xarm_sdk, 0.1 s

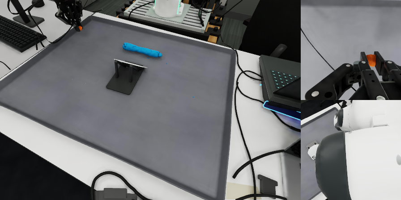R 461 -251 61, -4 10 -99, -100 -5 4, 19. Camera 899 309 418, -51 -23 -83, -43 90 2
arm.set_servo_cartesian([461.1, -251.0, 61.4, 177.8, 5.9, -87.3])
arm.set_gripper_position(181)

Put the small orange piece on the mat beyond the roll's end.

arm.set_servo_cartesian([455.5, -202.3, 62.3, 180.0, 6.2, -87.6])
arm.set_gripper_position(3)
